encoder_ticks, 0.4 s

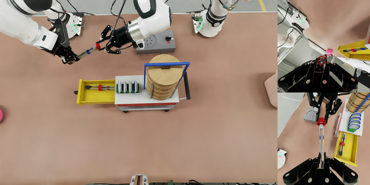R joints 2 -16 16 -137 31 118 -108, 399 -301 284, -13 35 -93, 94 34 0, 16. L joints -39 22 -26 -105 -109 164 -86, 354 -174 318, 8 -91 -41, 81 30 -51, 32. Camera 829 27 933, -35 -2 -94, 0 100 -2
2065,1862,2227,486,2398,3386,819,16,1602,2298,1749,854,810,3915,1073,32

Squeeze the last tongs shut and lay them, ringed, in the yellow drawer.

2064,1861,2228,487,2404,3380,819,0,1600,2298,1750,854,812,3915,1072,0
